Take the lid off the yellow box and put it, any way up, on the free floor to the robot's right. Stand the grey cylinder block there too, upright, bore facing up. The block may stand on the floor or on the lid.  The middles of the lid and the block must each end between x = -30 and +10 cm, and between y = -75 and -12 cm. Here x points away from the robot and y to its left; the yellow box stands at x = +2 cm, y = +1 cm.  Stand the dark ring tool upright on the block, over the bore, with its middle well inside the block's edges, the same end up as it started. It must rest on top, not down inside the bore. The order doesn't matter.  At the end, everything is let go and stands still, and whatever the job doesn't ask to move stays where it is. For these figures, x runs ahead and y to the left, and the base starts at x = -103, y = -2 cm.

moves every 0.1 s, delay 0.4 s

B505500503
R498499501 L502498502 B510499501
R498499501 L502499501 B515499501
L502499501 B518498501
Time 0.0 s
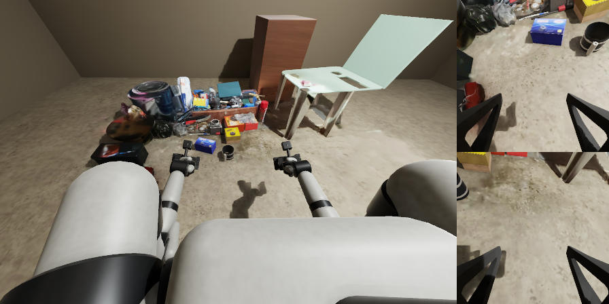C546 R578659384509567574598481506089e572604267 L443656383488566574598520497089e453603266

L502499501 B519498500
L502499501 B519498500
L502500501 B519498500
L502499501 B520498500
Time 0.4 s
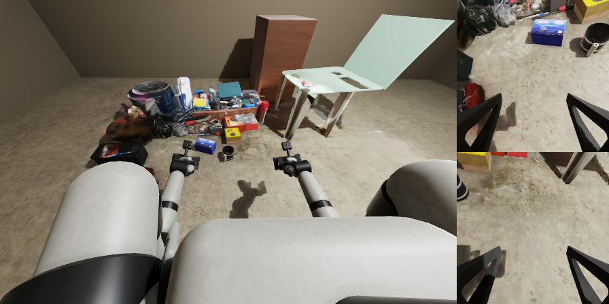C546 R578657387508567574598481506089e572603270 L443655386488566574598520498089e454602269

B520497501
B520497500
B520497500
B519497500
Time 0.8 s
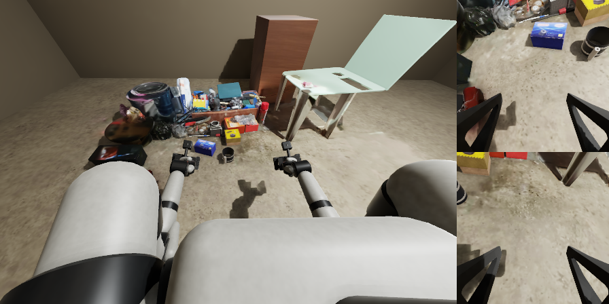C546 R577660382508567574598481507089e572605265 L442657380487566574598520499089e453604263

B519498500
B519498500
B519498500
B519498500
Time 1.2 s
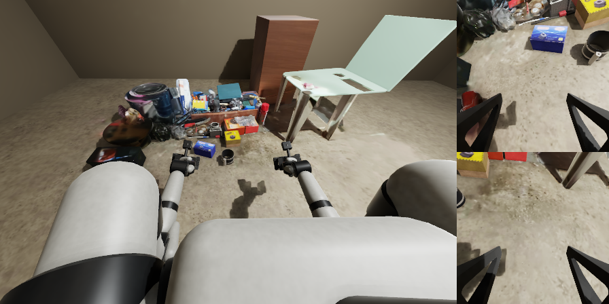C547 R578658384509567574598481506089e572604267 L443656383488566574598520498089e454603266

B520497500
B520497500
B520497500
B520497500
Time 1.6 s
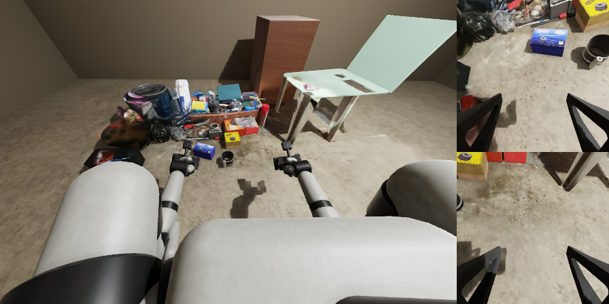C546 R579657386509567574598481506089e573602269 L445654386488566574598520498089e455602268

B519498500
B519498500
B519498500
B519498500
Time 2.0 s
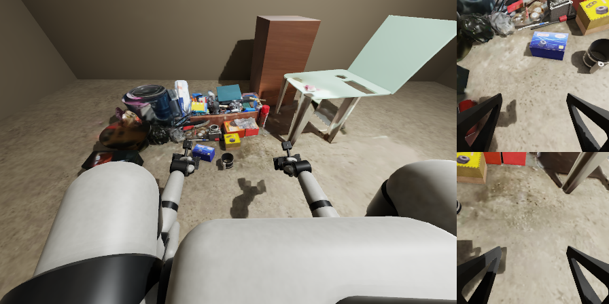C547 R576655386508567574598481506089e571600269 L442652385488566574598520498089e452600267

B519497500
B519497500
B520497500
B520497500
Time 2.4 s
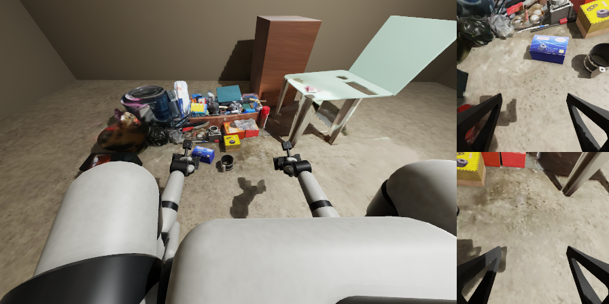C546 R583660389509567574598481506089e577605272 L448657388488566574598520498089e458604271

B520498500
B520498500
B519498500
B519498500
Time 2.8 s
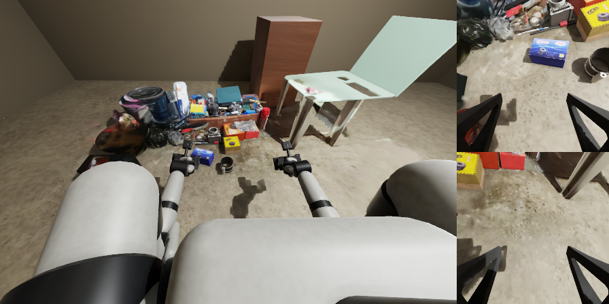C546 R579660386508567574598481507089e574605269 L444657384487566574598520499089e456604266

B519497500
B519497500
B519497500
B520497500
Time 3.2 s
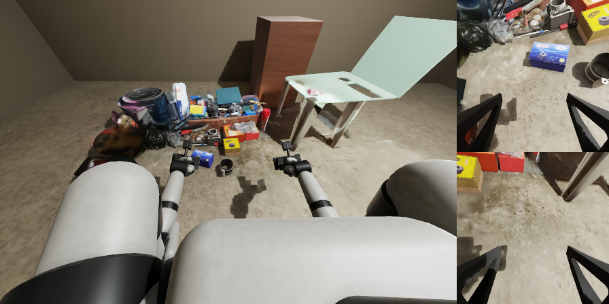C546 R580659382509567573598481505089e573604265 L445656383489566574598520497089e454603265

B520498500
B520498500
B520498500
B519498500
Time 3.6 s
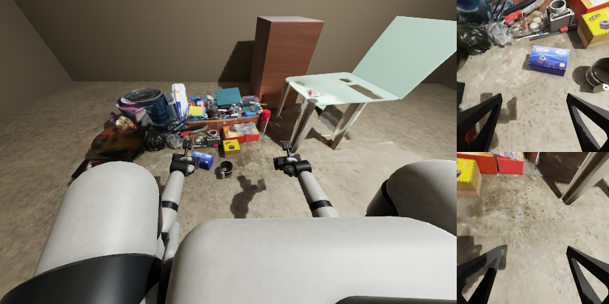C546 R583658384508567574598481507089e579603267 L448655382487566574598520499089e460602265

B519497500
B519497500
B519497500
B519497500
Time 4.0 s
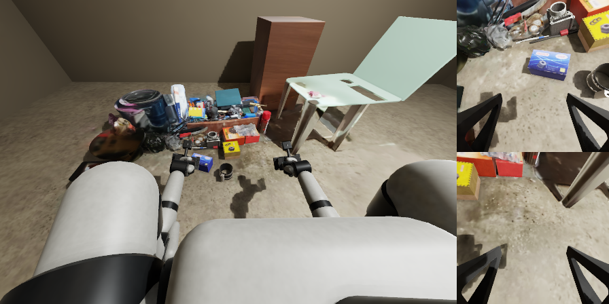C546 R577657385508567574598481507089e572602268 L442654383487566574598520499089e454602266

B519498500
B520498500
B520498500
B520498500
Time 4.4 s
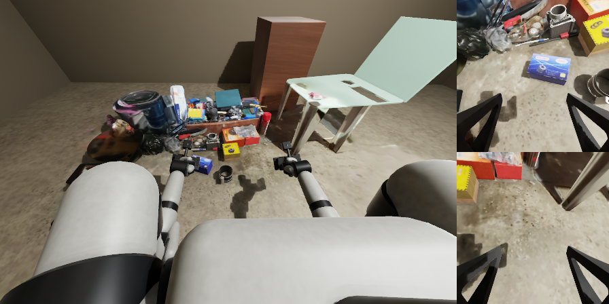C547 R574657384509567574598481506089e568603267 L439655383488566574598520498089e450602266

B520497500
B519497500
B519497500
B519497500
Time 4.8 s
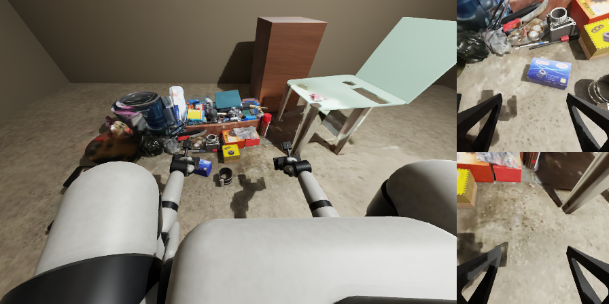C545 R582657386509567574598481506089e576602269 L448654385488566574598520498089e458601268

B519498500
B519498500
B520498500
B520498500
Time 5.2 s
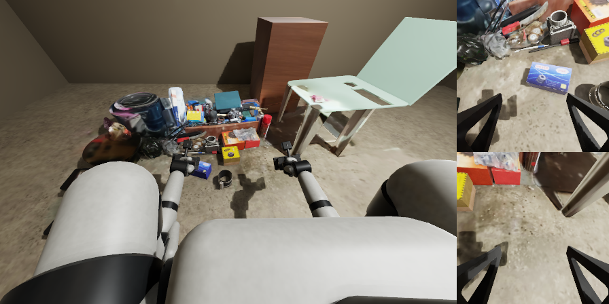C546 R580657387508567574598481507089e575602270 L445654385487566574598520498089e456601268

B520497500
B520497500
B519497500
B519497500
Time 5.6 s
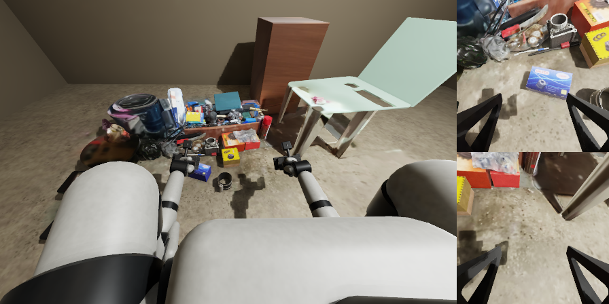C546 R579658387508567574598481506089e573603271 L444655386488566574598520498089e455602269

B519498500
B519498500
B519498500
B520498500
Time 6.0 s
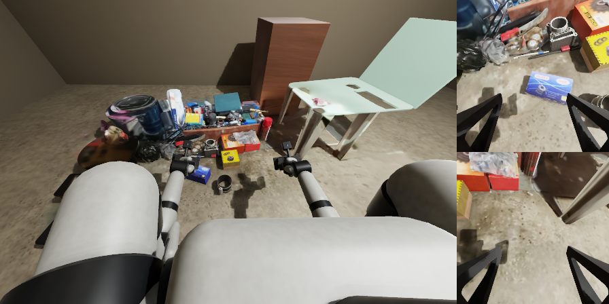C545 R573654390508567574598481506089e568600274 L439652389488566574598520498089e449599272

B520497500
B520497500
B519497500
B519497500
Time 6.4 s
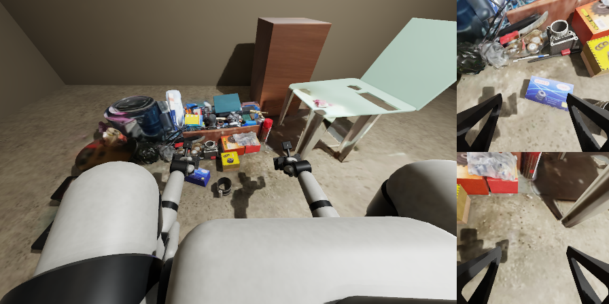C546 R577661385508567574598481507089e573606268 L442658382487566574598520499089e454606265

B519498500
B519498500
B520498500
B520498500
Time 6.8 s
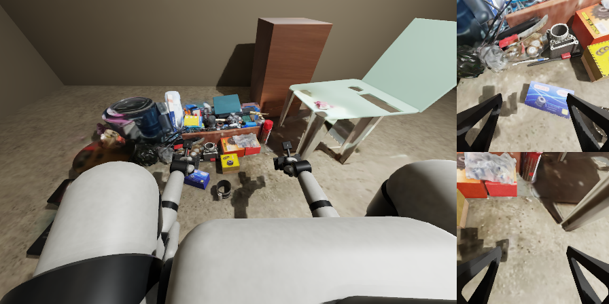C546 R579658384509567574598481506089e574604268 L445656384488566574598520498089e455603266

B520497500
B519497500
B519497500
B519497500
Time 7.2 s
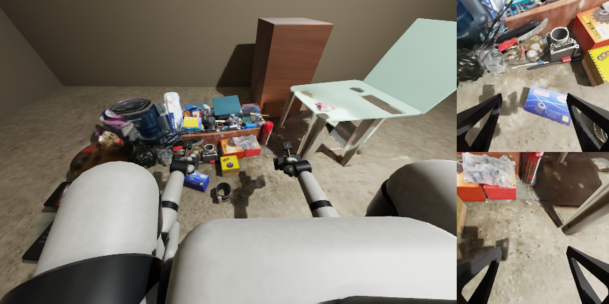C547 R577660384508567574598481507089e572605267 L442657383487566574598520498089e453604265

B519498500
B520498500
B520498500
B520498500
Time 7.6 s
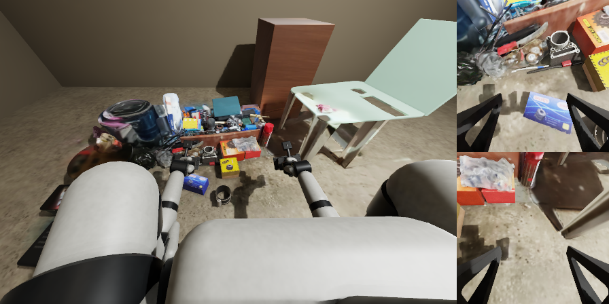C546 R581659388507567574598481508089e578604271 L446656385486566574598520500089e459603267

B519497500
B519497500
B519497500
B519498500
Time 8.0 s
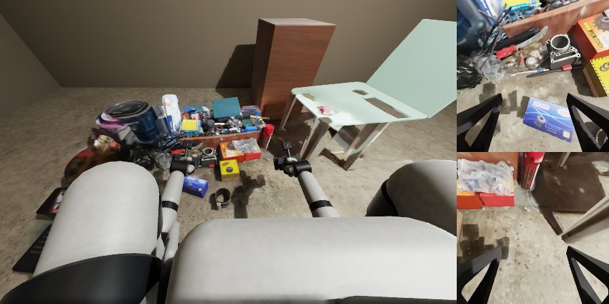C547 R574659383508567574598481506089e569605266 L439657382488566574598520498089e450604265

B520498500
B520498500
B520497500
B519497500
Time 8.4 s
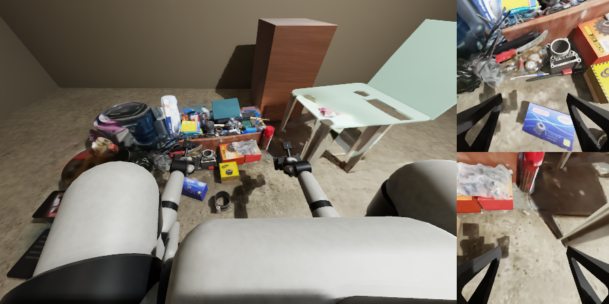C547 R579660385507567574598481508089e576606268 L445658381486566574598520500089e457605264

B519497500
B519498500
B519498500
B520498500
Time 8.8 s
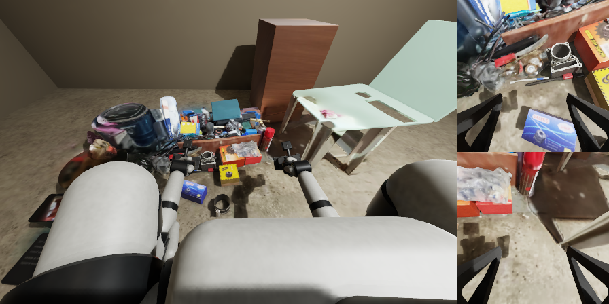C546 R578659385508567574598481507089e573604268 L443656383487566574598520498089e455603266

B520497500
B520497500
B519497500
B519498500
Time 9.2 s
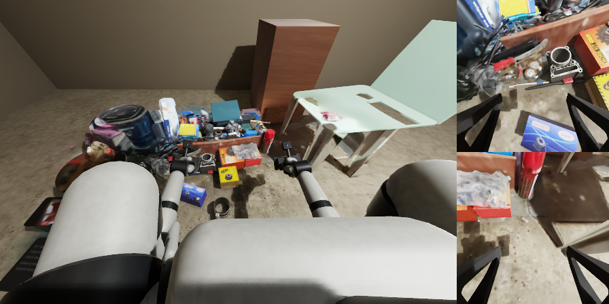C546 R578661384508567574598481506089e573607268 L444659383488566574598520498089e454606266

B519498500
B519498500
B520497500
B520497500
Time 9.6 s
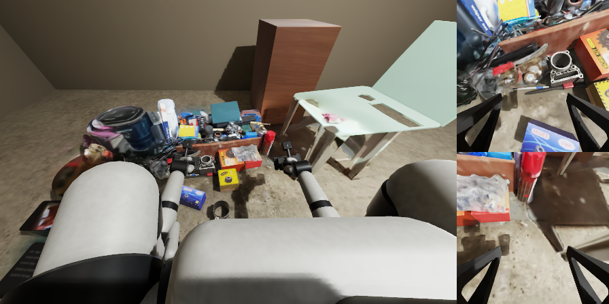C547 R583660383508567574598481507089e579605266 L449657381487566574598520499089e460604264

B520497500
B519498500
B519498500
B519498500
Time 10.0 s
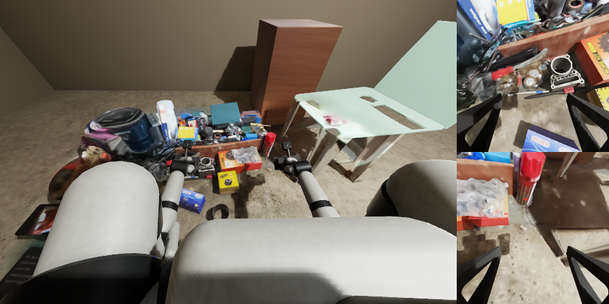C547 R581658383509567573598481505089e575604267 L447656384489566574598520497089e456603267

B519497500
B515498500
B510498500
B505499500
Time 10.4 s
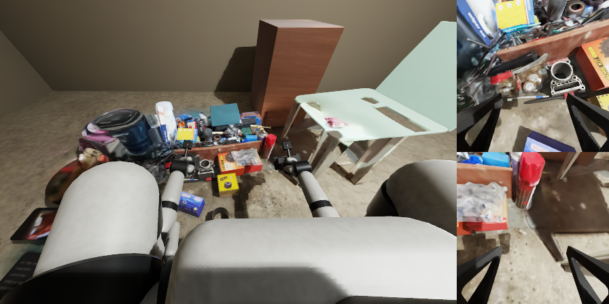C546 R578656387508567574598481506089e573601270 L443653386487566574598520498089e454600269

hold
hold
hold
L504507504497501499500
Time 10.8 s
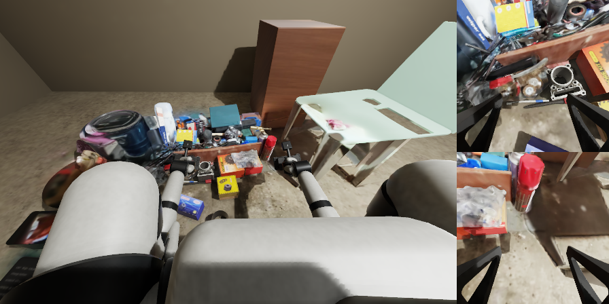C546 R583655386509567574598481506089e577600269 L448652385488566574598520498089e458599268

L507514508495502498500
L513522514492503497500
L517524520491503496500
L517521521492504496500
L518519522492504496500
L510517522493502498500
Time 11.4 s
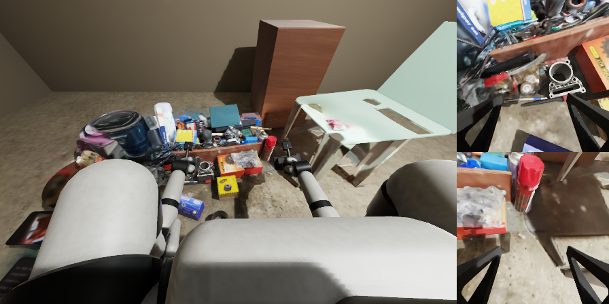C546 R583655385509567574598481506089e577600269 L449658386490571570598518496089e459597272

L513510516495503498500
L517503517497504498500
L517504515496503497500
R501502501 L520514510496504497500e522515512
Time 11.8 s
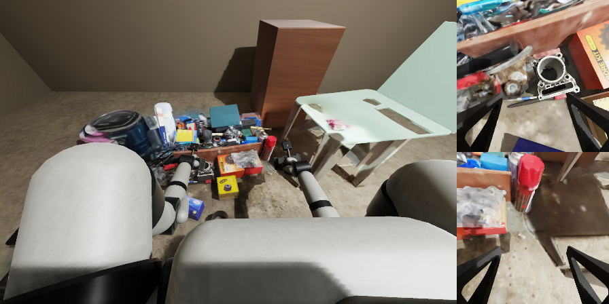C546 R583655385509567574598481506089e577600269 L454670391497580559599512490089e464589288

R501509498 L515516509496503498500e516521508
R501510497 L514521504496503498500
R501507499 L508517506496501498500
R503508499 L506513508497501498500
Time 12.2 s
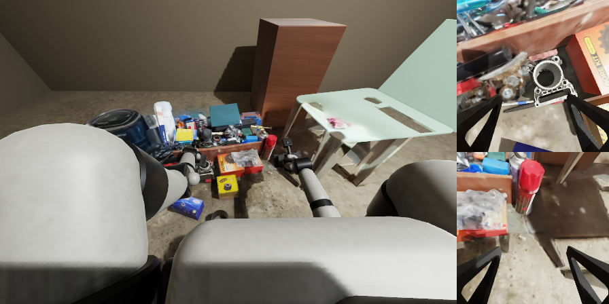C546 R578654387508567574598481506089e574605270 L453672398500583555599509488089e468581302

R504507499 L506511508497501498500
R503507499 L507513507496502498500
R502505500 L507514507496502499500
R502504501 L506514505497502499500
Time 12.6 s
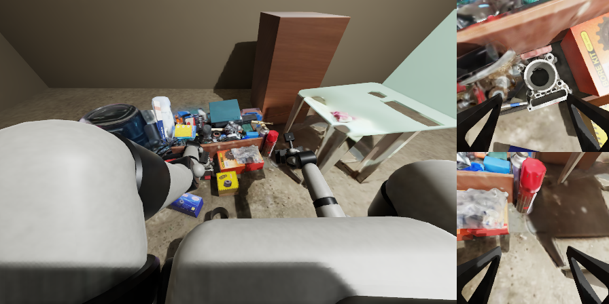C547 R574647384509567573598481505089e570606266 L454670399504586550598506483089e466579304

R502504502 L506512506497501499500
R502504501 L503509506
R502504501 L504510506498501500500
R502503501 L505511504497502499500
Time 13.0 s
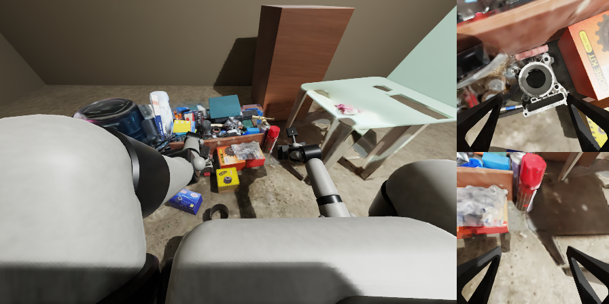C547 R578637383508568573598482506089e577604266 L460663399506589546598502483089e472574304

R502503502 L504510504497502499500
R502504501 L503509504
R501504500 L502509501
R501502500 L502506500
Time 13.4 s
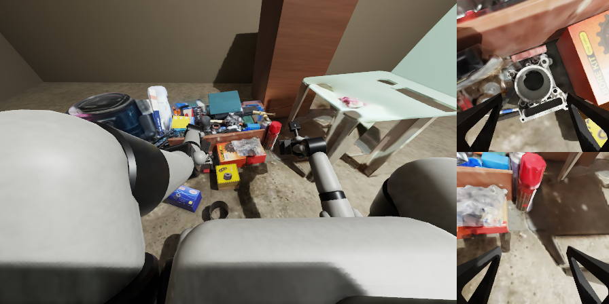C546 R577624386509568573598481505089e576598271 L460651404508590543598501482089e471565310

L502502501
L500502500
hold
L500502500
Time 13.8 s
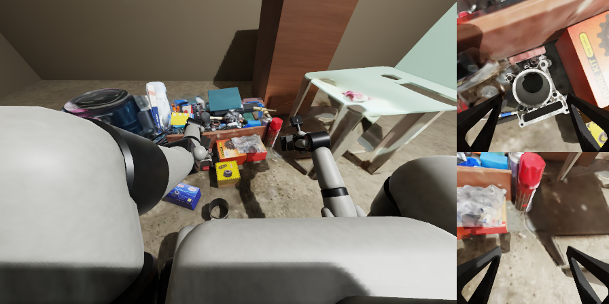C546 R577624386509568573598481506089e577602272 L459651404508590543598500482089e471568309

L501502500
L501502500
L501502500
L500502500
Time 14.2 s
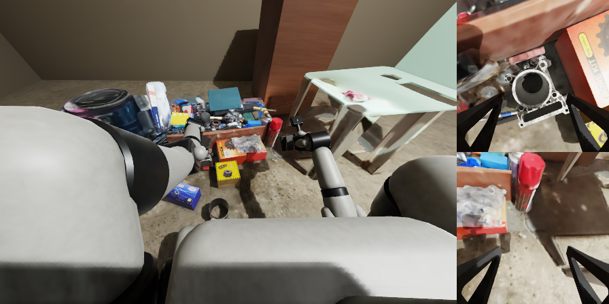C546 R577623386509567573598481506089e577602272 L459651404508590543598500481089e471568309

L500502500
L500503500
L501502500
L500506502502500499500e500508497
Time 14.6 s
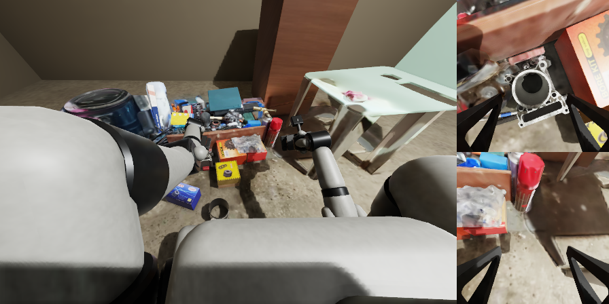C546 R577623386509567573598481506089e577602272 L460651404508590542598500481089e471568309

L500515507509501498500e498522490
L500526509516501496500e497539481
L498533503520499495500e498551471
L494531496521498495500e498554464
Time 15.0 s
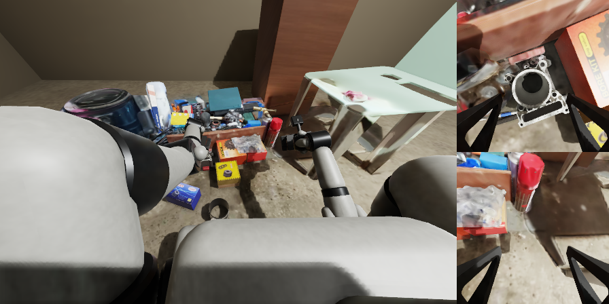C546 R577623386509567573598481506089e577602272 L459651404508590543598500481089e471569308

L495524491518498496500e499545466
L496515491512498498500e500529476
L497507495505498500500e500514489
L497501500
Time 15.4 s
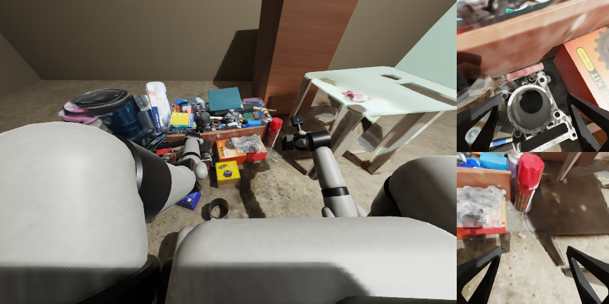C546 R577623386509567573598481506089e577602272 L461656409513578561598499479089e471579303

L497500501
L497500500
L497501500
L498500501
